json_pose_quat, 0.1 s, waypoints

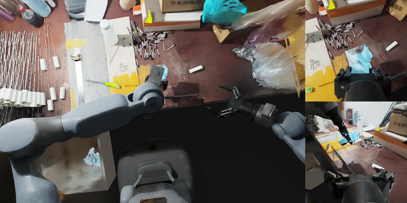R 400 -299 853, 51 66 -56, 79 -61 0, 103. L 516 -85 817, 39 -20 -90, -40 -92 3, 46. Camera 334 -26 1646, 9 -2 -100, -13 -99 1
{"right": {"position": [0.400, -0.299, 0.853], "rotation": [0.206, -0.791, -0.389, -0.424], "gripper": 0.103}, "left": {"position": [0.516, -0.085, 0.817], "rotation": [0.058, 0.954, -0.196, 0.218], "gripper": 0.046}}

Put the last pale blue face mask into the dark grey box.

{"right": {"position": [0.399, -0.298, 0.853], "rotation": [0.207, -0.791, -0.390, -0.423]}, "left": {"position": [0.514, -0.084, 0.823], "rotation": [0.063, 0.953, -0.198, 0.220], "gripper": 0.035}}
